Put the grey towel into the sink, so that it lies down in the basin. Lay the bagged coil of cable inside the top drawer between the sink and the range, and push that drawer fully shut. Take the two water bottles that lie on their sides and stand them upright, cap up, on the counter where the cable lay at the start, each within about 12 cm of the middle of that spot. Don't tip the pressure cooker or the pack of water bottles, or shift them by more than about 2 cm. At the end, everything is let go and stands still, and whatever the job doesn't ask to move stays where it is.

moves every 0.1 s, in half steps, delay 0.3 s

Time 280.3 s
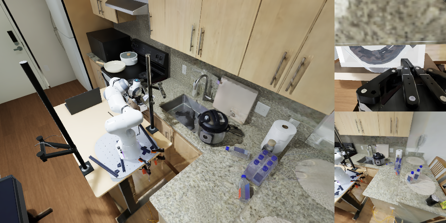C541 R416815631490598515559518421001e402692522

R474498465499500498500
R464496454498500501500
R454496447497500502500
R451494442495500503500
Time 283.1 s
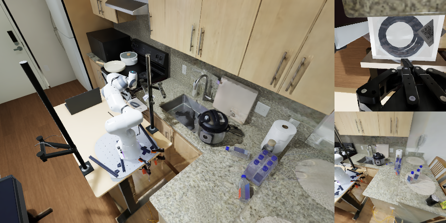C541 R401796634483598510561518423001e401684520

hold
hold
hold
hold
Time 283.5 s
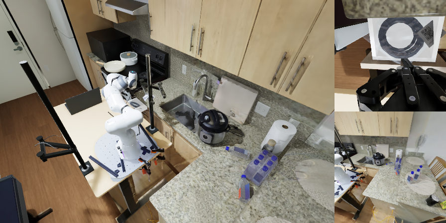C541 R401797635484598510561518423001e401685520

R504528509504502495514
R509554520507504493500
R510562525509504492500
R513578537512504489496
R516586545514506488495
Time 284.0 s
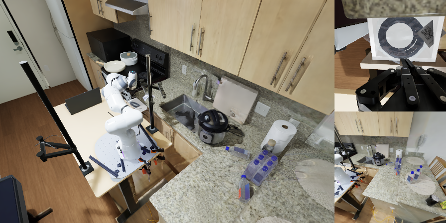C541 R401797635485598510561517422008e400686520

R513570544513506491500
R512568543512506492500
R514564541513508494500
R511556538512508497500
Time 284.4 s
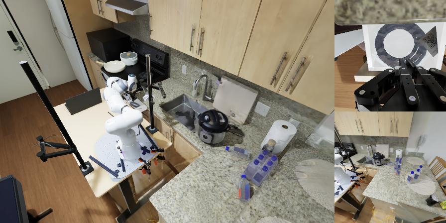C541 R403808637490599512561515422009e400694522

R511552534511508498500
R509548530510508500506
R509542530510508500506
R510540529510510500505
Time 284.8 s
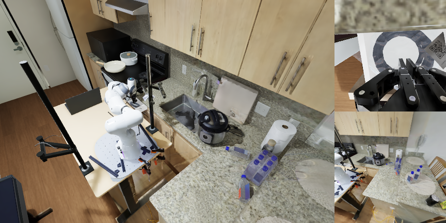C541 R403818639495599515559515421010e401703523

R509540528510510500500
R508528526508508502540
R509516523508504502540
R507506522508504502540
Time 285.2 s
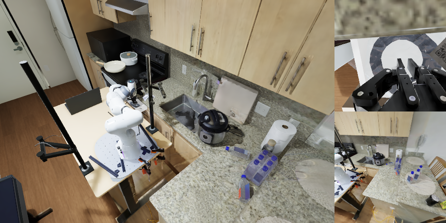C541 R404824640496599516557515419016e402710523

R509498520507504503534
R507498517507504503525
R505498514505502504517
R503500512504502502513
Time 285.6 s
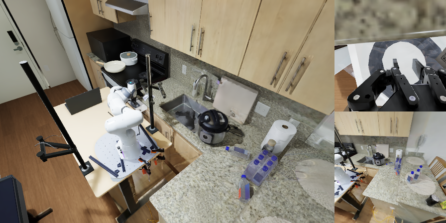C541 R404828641497598517556516418037e404714523

R503498512504502502513
R505498511504502502513
R504498509504502502513
R503498508504500502513
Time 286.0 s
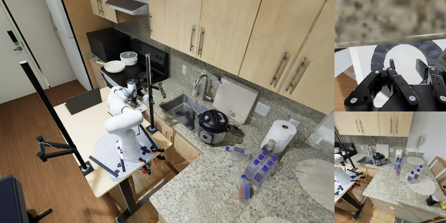C541 R404827642497598518555517418045e404714523

R501498504501500502513
R498498501501500502513
R500492500503498498513
R503486501505498494513
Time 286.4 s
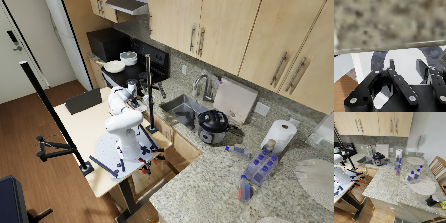C541 R405828643497598520554518418045e405715523

R508486502508500490513
R516486506510502486513
R523486509512504482513
R528488512513506479513
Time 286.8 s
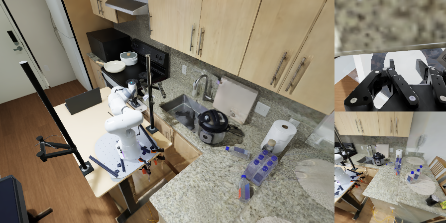C541 R405827644496598521554519418045e405715523

R532492515514508478513
R533496514514510478513
R527502508513510479513
R521508503509508482513
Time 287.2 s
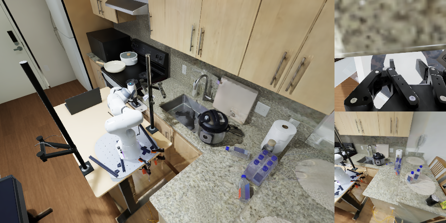C541 R407827645501597525554520419045e403715523

R515506497506506484513e489500495
R512506497504506485513e493500497
R512508497504506488513
R512506497502504492513
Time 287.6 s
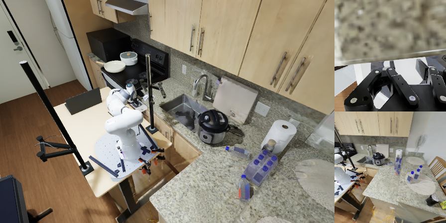C541 R409829647508595531552522418045e402718521

R512510497504504492513
R512516497503506491513
R512518497503506491513
R511516495502504492513
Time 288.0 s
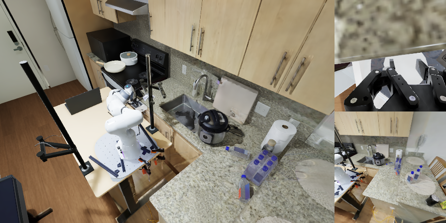C541 R409830647513594532552521417045e401719521

R511514495502502492513
R511512495502502492513
R511510495502502492513
R511510495502500492513
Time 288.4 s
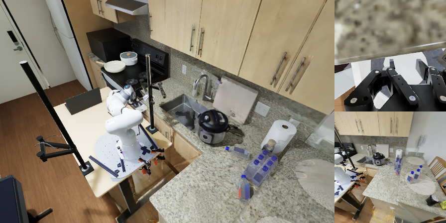C541 R409830647514593533550522416045e401720521

R511510495500500493513
R513510494500500493513
R513508494500500493513
R513508494500500493470
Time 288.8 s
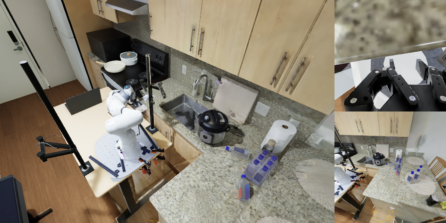C541 R409831647514593533550522416045e401720521

R511508495500500493470
R511508495500500493470
R511508495501500494490
R508502497501500494479
R503494501501500497489
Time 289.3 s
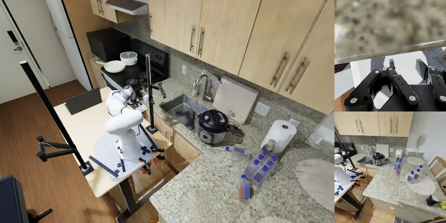C541 R410831647515593534550522416041e401720521

R498490501
R500500500
R500500500
hold
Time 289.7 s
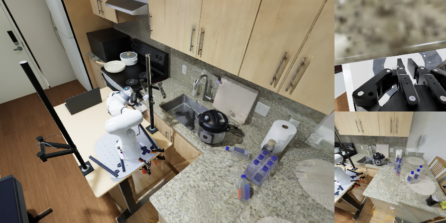C541 R411833646518592534551521417015e401722520

hold
R495478493496494505493
R491452487492490510493
R484428480487486516489
R479410469481484522494
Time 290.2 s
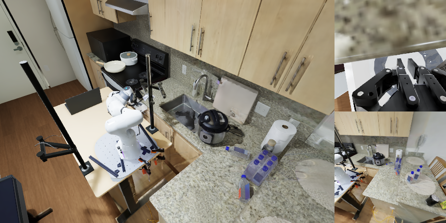C541 R411833647518592534551521417015e401721520

R465400452475482531493
R455396434470482537500
R442396418465482545500
R431394409464482551500
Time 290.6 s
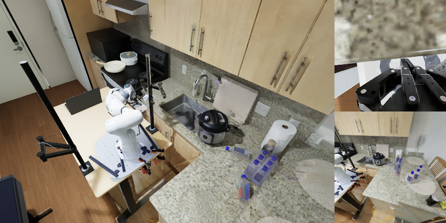C541 R411826648515593534555521419002e400716521

R424394402464480554500e509358489
R418392401465480555500e513372484
R433420420476484543500
R451450439486488529500
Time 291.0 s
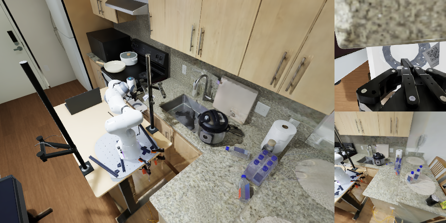C541 R406810642497598521556519420001e401698522

R466478453492490520500
R470496460493492514500
R469500465495492513500
R470496470496492512500
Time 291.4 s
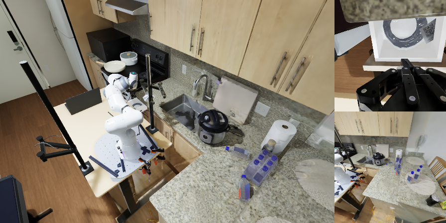C541 R401799636482598511557520420001e403687522

R476490475498492511500
R486488483498494508500
R493488490
R499492496
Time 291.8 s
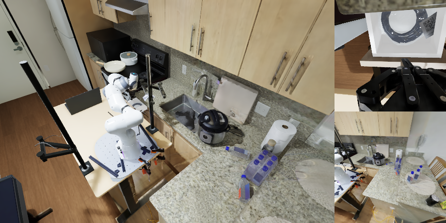C541 R399800633478597509557520420001e403686521

hold
R501504502
R502506503
R501506504
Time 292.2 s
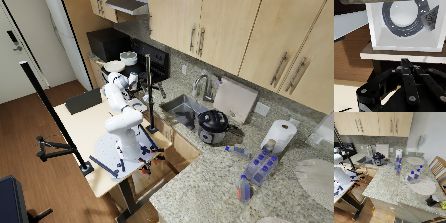C541 R397798631474596508558522422001e403683520

R502506506
R502504506
R502504506
R502504506
R502504506
R502504506
R502504506
R502504506
R502504506
R502504506
R502502506
R502500506
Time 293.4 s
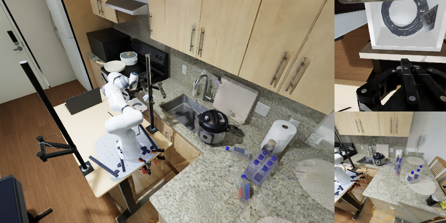C541 R397798630474596507558522422001e403682520

R502500506
R503500505
R502500503
hold
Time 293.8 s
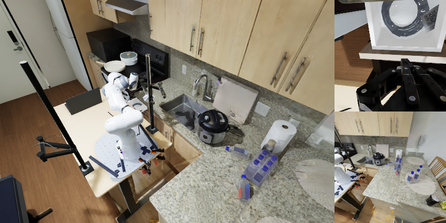C541 R397799631474596507559522422001e403683521

hold
hold
hold
R487514485488502511500
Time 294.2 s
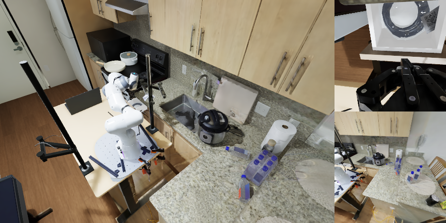C541 R397799631474596508559522422001e403683521

R473528468477502523500
R461542454468500534500
R456550450464500539500e546576529
R460558459469498536500e537588526
R463564470476498529500
R470562481487494516500
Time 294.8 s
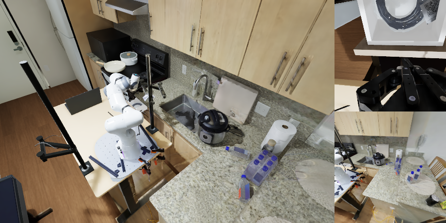C541 R394803627466594498556519419001e405687522

R478554489492494510500
R488532501498494504500
R501516509501496502500e497534499
R518502519507498495500e492522498
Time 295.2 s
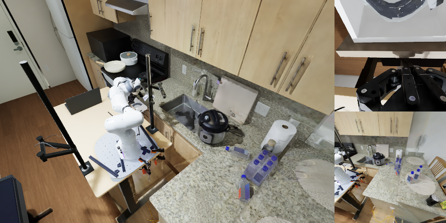C541 R390812622454588489552516416001e409697525

R532498526509498489500
R545498535515496480500
R551498540518494476500
R559498547521496471500
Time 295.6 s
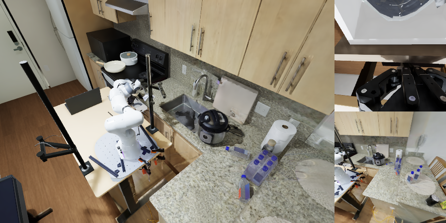C541 R388816622453588488552517416001e409702525

R564498548523496470500
R567498549522496468500
R570498546521496467500
R554500529517496472500
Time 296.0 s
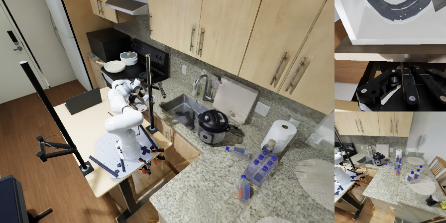C541 R393816626461592493554517418001e407702525

R537500516512496475500
R503502486503496483500
R476504461496498491500
R467514448491498494500
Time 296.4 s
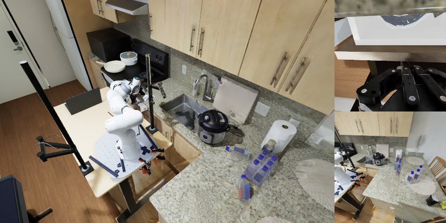C541 R399816633473596503558518420001e404703524

R466522446491500497500
R481534457492500496500
R495544467493502497500
R510544483498502497500e507512503
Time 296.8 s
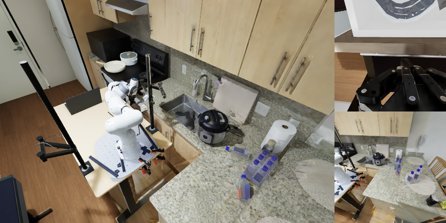C541 R394818630477597502560516422001e401704522

R518540495501502494500
R522524504504502495500
R522508511504502495500
R524498518506502491500
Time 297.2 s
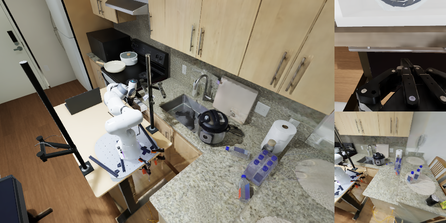C541 R392824626477597499560513421001e398706522

R527494522508504490500
R541494532515508483500
R556496544522514475500
R572496553528518466500
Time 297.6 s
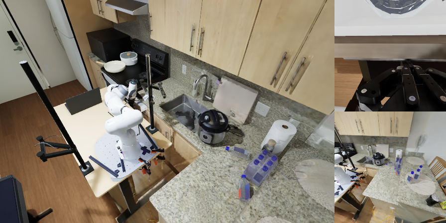C541 R394827627480598502560514421001e399708522

R582496553530518463500
R585494551531520460500e478514489
R587492550529520461500e480518489
R588490547528520464500
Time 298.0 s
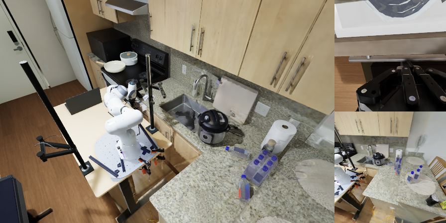C541 R397827632486598510557516419001e398709521

R584490542528518466500
R575488536523514470500
R570488532520512472500
R561486529516512477500
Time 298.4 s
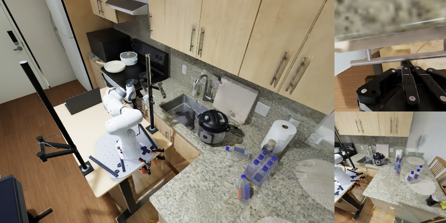C541 R406828640504596526551520417001e395713520

R555484528515510480500e509512503
R550484527512508482500e514504507
R547482523510506486500
R545482523509506492500
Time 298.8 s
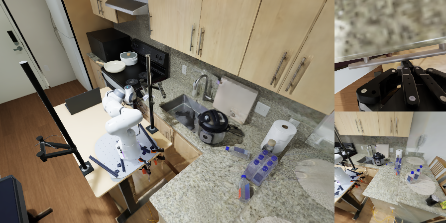C541 R412829643515593534549523416001e394717518

R545482523508506494500
R546480525508506494500
R546480525509504492500
R542480522507504493500
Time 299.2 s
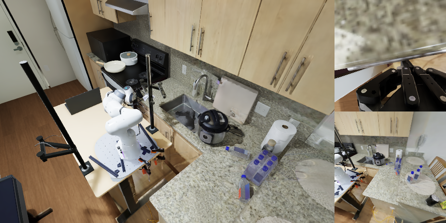C541 R415828645521591536548523415001e395718518

R539480522507502493500e518492509
R539480522507502493500e518492509
R539480522505502494500
R538478520507502495500
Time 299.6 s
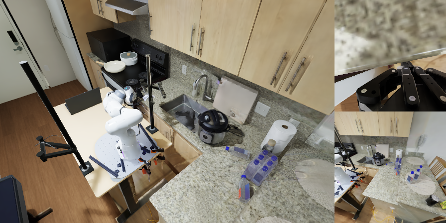C541 R416828645522590537547524415001e395719518

R538476520505502497500
R537476519505502497500
R537476519505502497500
R542474522507504495500
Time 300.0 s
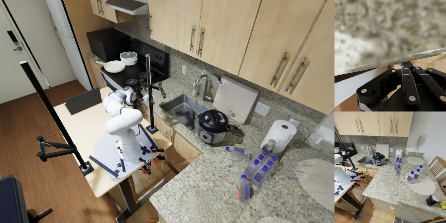C541 R416829646523590538547524415001e396719519

R546474525508504494500
R546474525508504494500
R546474525507502493500
R546474525507502493500
R546474525507502493500
R546474525508502494500
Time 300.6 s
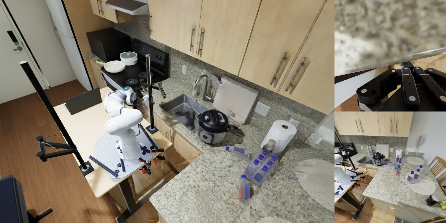C541 R416829646523590538546524415001e396719519

R546474525508502494500
R546474525508502494500
R546474525508502494500
R531466513505502497500
R517460503502502499500
R503452493499502503500
R488446482496502505500
R476430468494502509514
R468420456489502512500
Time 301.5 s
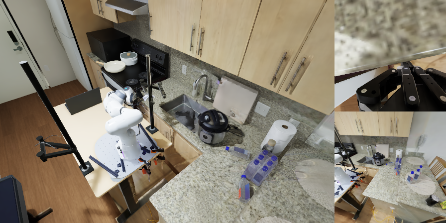C541 R416829646523590538546524415001e396718519

R472390451486504515514
R478366450481506518505
R484350445477506520520e483330485
R489340445476506521517
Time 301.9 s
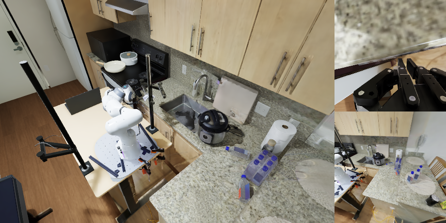C541 R412822646520590538545526414013e393712518

R493336444475506520538
R497338442474504518529
R501338444473502514540
R503340447473500511540
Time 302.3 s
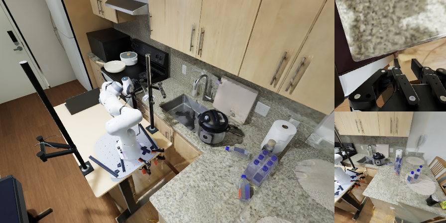C541 R408802646514593533539525412033e391696518

R505388451478498507534
R503436454485498506525
R505478458489498502516
R509504460490498500508
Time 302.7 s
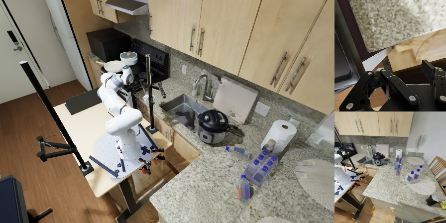C541 R408778644508597524536520409068e393681516

R510510462492498498500
R508504466492498498500
R504500471493498500500
R501494477
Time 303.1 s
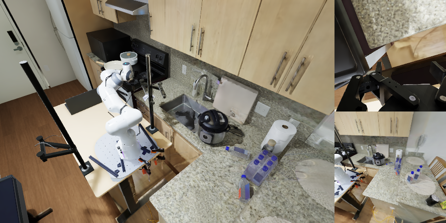C541 R407773643506597522535518408089e394677515

R500490486
R500490493
R499494498
hold
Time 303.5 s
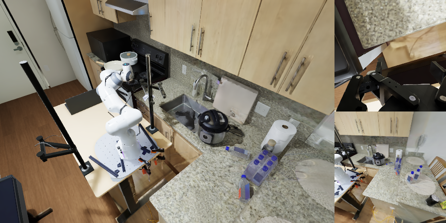C541 R408774639507598519536515408089e394675514

R499504503
R501506504
R503506505
R503504505
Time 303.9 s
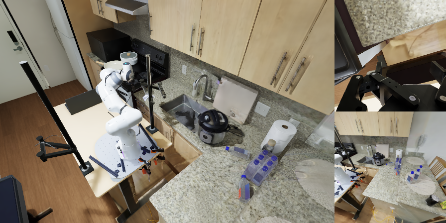C541 R408772638506598518536515408089e394673513

R505502507
R505502507
R505502507
R503502508
R502502506
R502502506
R502502506
R500502507
R500502507
R500500507
R500500507
R501500504
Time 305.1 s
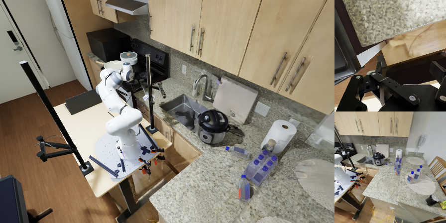C541 R408773638506598518536515408089e394674513

hold
hold
hold
hold
